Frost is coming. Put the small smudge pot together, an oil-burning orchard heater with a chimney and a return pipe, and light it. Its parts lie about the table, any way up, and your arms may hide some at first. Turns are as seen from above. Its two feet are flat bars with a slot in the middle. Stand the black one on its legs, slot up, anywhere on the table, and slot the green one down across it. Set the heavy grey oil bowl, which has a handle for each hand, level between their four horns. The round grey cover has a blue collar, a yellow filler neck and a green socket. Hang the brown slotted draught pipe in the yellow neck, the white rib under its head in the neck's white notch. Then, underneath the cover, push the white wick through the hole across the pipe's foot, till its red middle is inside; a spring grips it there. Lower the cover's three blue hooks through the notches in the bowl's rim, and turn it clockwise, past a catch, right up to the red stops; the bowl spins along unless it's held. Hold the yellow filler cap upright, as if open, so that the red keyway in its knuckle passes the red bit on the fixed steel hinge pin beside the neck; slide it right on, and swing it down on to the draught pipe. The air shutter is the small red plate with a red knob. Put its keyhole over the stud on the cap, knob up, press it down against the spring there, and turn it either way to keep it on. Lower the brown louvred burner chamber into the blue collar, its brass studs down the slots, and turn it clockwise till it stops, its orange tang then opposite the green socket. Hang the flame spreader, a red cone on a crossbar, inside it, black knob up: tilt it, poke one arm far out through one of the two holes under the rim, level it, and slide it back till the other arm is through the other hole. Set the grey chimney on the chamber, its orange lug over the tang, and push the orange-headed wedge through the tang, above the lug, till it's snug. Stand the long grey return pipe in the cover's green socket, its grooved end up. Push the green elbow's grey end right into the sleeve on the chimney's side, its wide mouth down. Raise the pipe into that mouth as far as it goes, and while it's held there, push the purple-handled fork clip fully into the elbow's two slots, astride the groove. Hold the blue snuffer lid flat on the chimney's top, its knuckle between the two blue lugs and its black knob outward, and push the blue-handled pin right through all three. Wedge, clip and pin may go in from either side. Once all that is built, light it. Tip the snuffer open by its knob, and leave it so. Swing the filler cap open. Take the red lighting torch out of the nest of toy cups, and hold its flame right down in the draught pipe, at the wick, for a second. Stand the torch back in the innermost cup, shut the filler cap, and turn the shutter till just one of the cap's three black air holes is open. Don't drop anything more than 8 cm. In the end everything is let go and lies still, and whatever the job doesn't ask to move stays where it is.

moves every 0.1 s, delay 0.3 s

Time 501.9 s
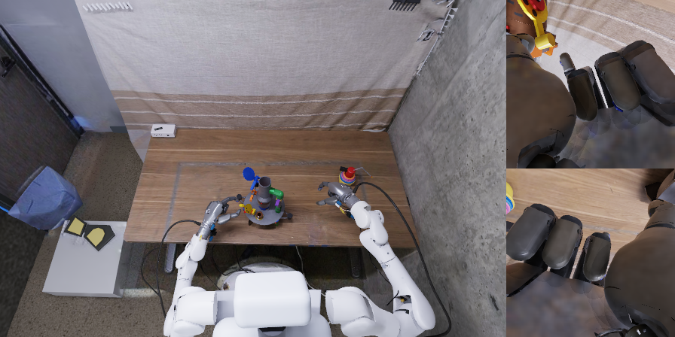C557 R570797402455589507474494404060e627768277 L475808396587535535477467592032e427798273

L505501502
L502500501500499500473
L501500501500499500473
L501500500500500500491
L500500500500500500491
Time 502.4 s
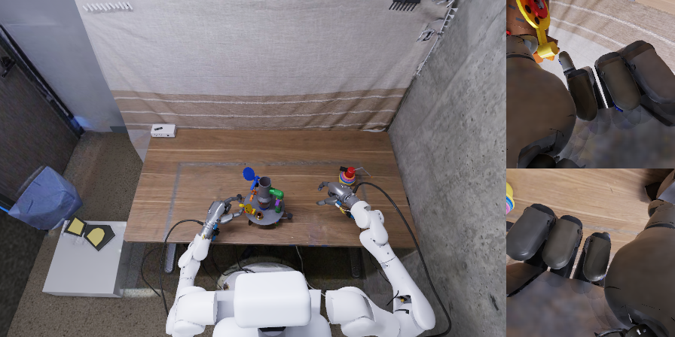C557 R570797402455589507474494404060e627768277 L478809397587535534477467592020e428798274

L500500499500500500491
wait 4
L504497498503500507491
L508493497506500515491
L509492495508500518491
L509493495508500517491
L510494495507500517491
L510494494507500517491
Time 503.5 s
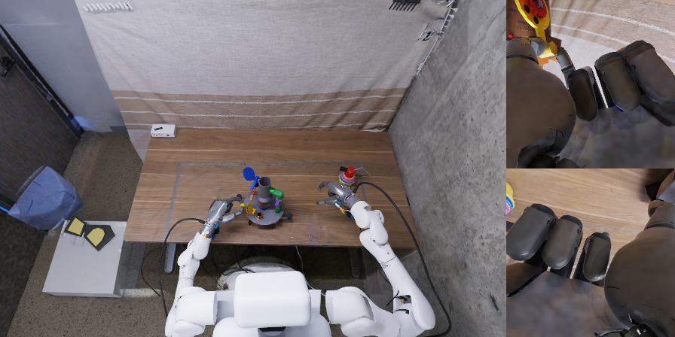C557 R570797402455589507474494404060e627768277 L480807396582544537482459589012e428798272

L510495494507500517491
L511496494507500517491
L511497494507500517491
L511498494507500517491
L512499494507500517491
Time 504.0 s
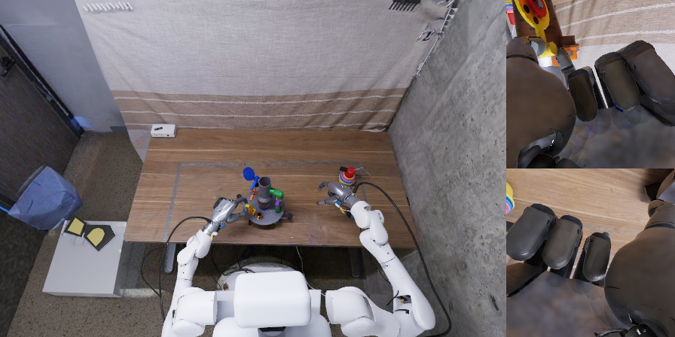C557 R570797402455589507474494404060e627768277 L486804394565562544497445583012e426797267

L513499493508500517491
L513500493508500517491
L513501493507500517491
L513502493507500517491
L513503493507501517491
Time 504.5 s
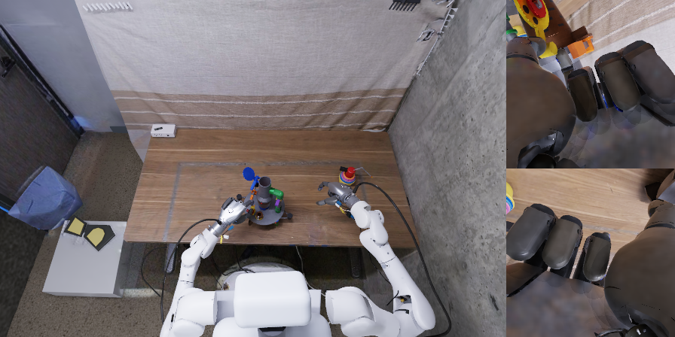C557 R570797402455589507474494404060e627768277 L492803391543573553515436575012e425796263

L513504494507501517491e493497500
L513505494507500517491
L513506493507500517491
L512507493507500516491
L512508494506501516491
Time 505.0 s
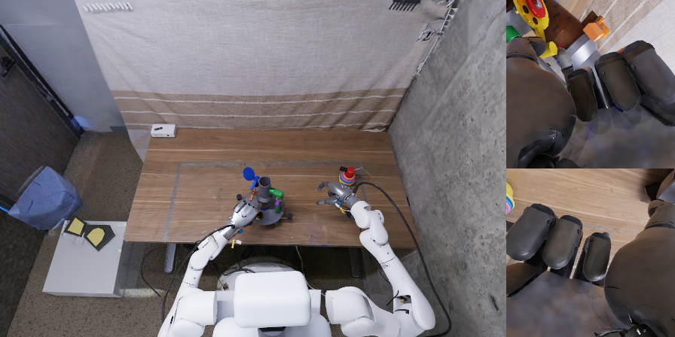C557 R570797402455589507474494404060e627768277 L498804389519575563536435567012e423795262

L512509494506501517491
L511510494507501517491
L511511495507500517491
L510512495507500517491
L510512495507500517491
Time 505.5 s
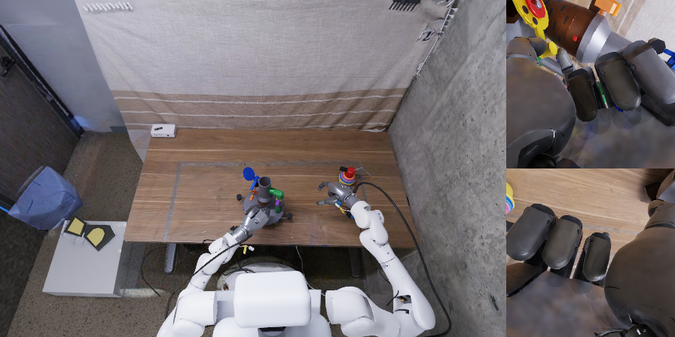C557 R570797402455589507474494404060e627768277 L503807386497569572555441559012e423795262

L508513495506501517491
L508514496506501517491e497501512
L505509497504500510491
L504509498503500509491
L504511498504501511491
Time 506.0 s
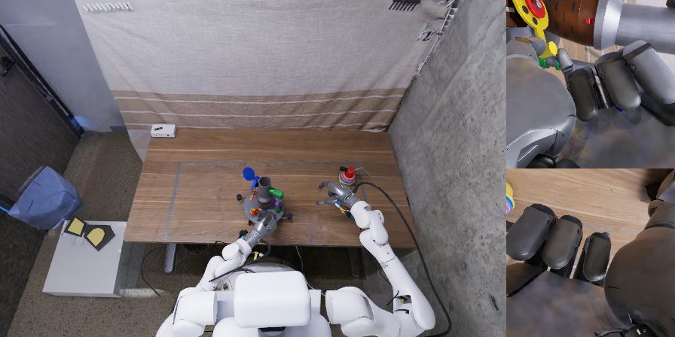C557 R570797402455589507474494404060e627768277 L508813385477555580572454553012e423795265

L504511498504501511491
L503507498502500506491
L502507498502500506491
L502509499503500509491
L503511499503501510491
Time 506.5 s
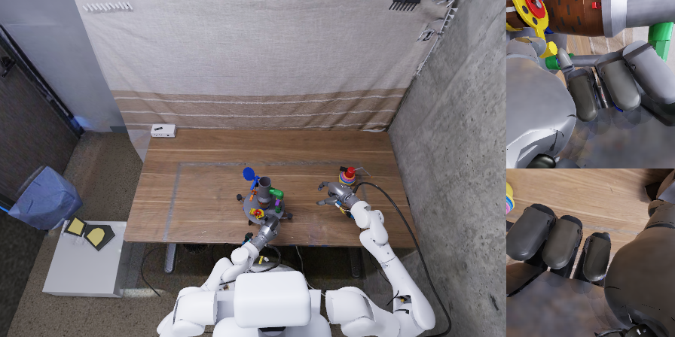C557 R570797402455589507474494404060e627768277 L509816384468545584579463550012e423796268

L502509499502501508491
L501506499501500504519
L501504499500500502519
L500504499500500501512
hold
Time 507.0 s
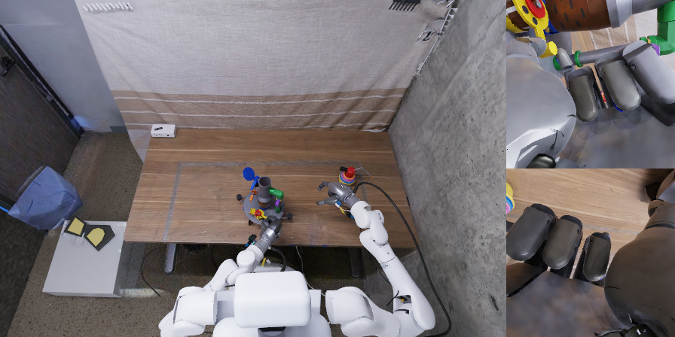C557 R570797402455589507474494404060e627768277 L510819384463536586583471548012e424796270

hold
hold
hold
hold
hold
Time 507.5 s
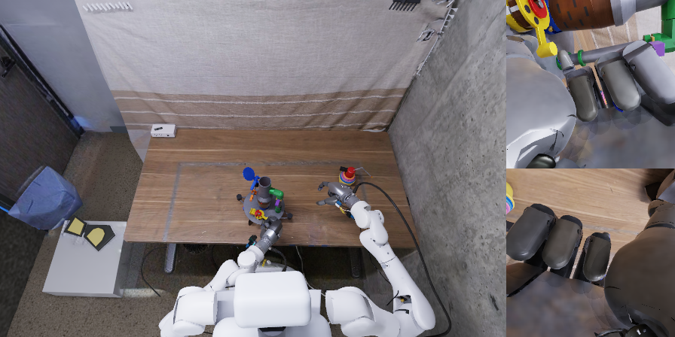C557 R570797402455589507474494404060e627768277 L510820383462536585583472548025e424796270

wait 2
L505495488499501500500
L509489477499502500500
L505489480497509502500
L496493489495515504500
L485491504496515505500
L482490511497515505500
L482491513497515506500
L481491513497515506500
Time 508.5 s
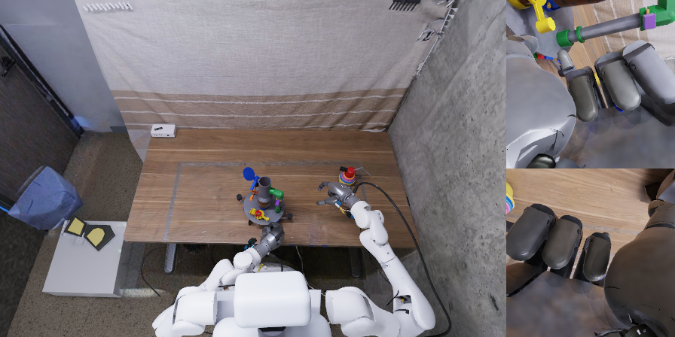C557 R570797402455589507474494404060e627768277 L512818375475541588591478536025e418793272

L482490513496515505500
L482492514496515505500
L482492515497515506500
L483493513496515506500
L484492512496516505500
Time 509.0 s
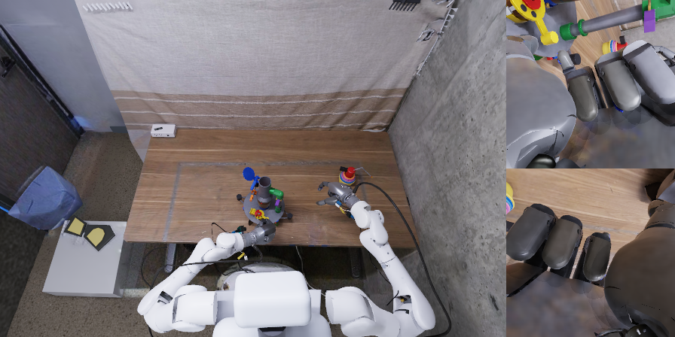C557 R570797402455589507474494404060e627768277 L506815377499549587599487508025e405785286

L485493512496516505500
L485495512496514505500
L489495510497512504500
L491496508497510504500
L492497505497509503500
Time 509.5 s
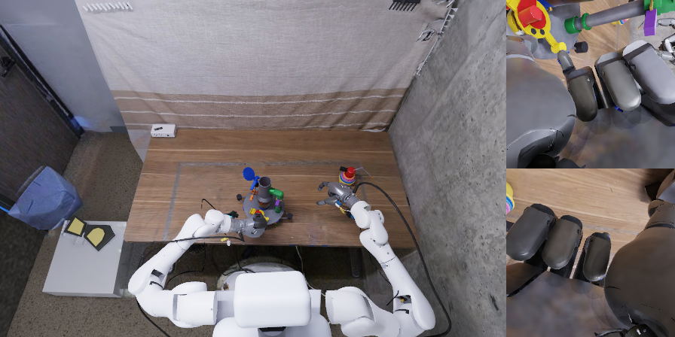C557 R570797402455589507474494404060e627768277 L499813380520557580598494480025e398773302

L493497506498509503500
L493498505497509503500e497478521
L495498504498507502500e496478518
L496498504499503502500
L499499501
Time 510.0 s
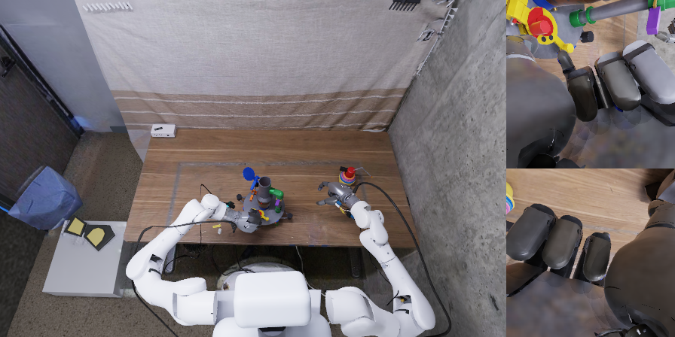C557 R570797402455589507474494404060e627768277 L495812382531563571592498462025e397765313

hold
hold
hold
hold
hold
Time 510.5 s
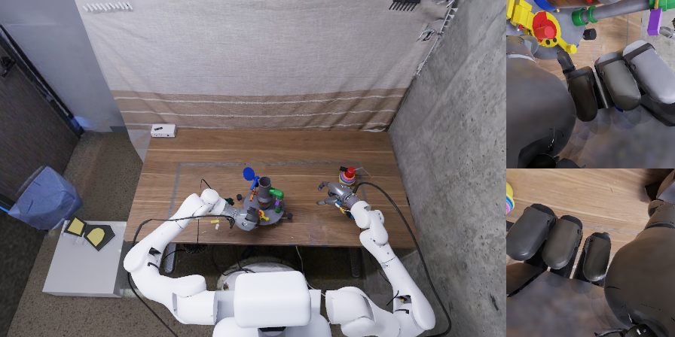C557 R570797402455589507474494404060e627768277 L493811384532565569591499458025e396760317

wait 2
L503505504500496500500
L506508507500493500500
L506509506500492500500
L505507505500494499500
L504506503500495499500e500501499
L502505504500497500500e500499501
L500506505
L501505507
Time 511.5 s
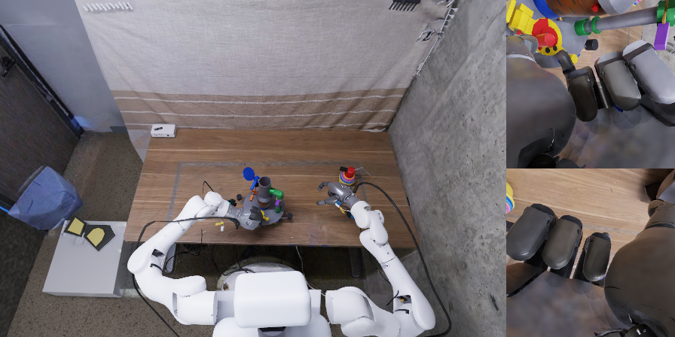C557 R570797402455589507474494404060e627768277 L496814386526565572595499468025e398763317

L502504506
L501502504500499500473
L500501502500499500473
L500500501500500500492
L500500501500500500492
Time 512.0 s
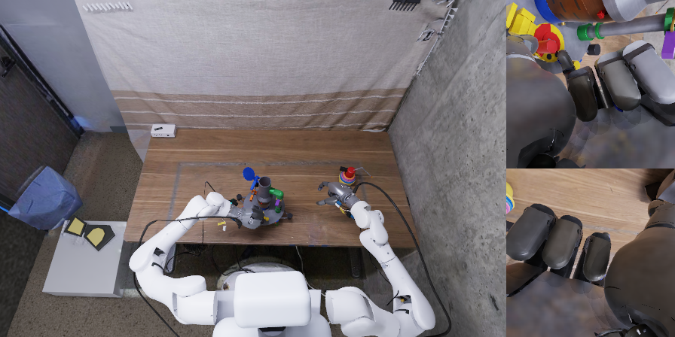C557 R570797402455589507474494404060e627768277 L497817388524565572595499469018e399764318

L500500501501500500492
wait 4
L500500500500492500492
L500500499500485500492
L501500498500483500492
L501500498500482500492
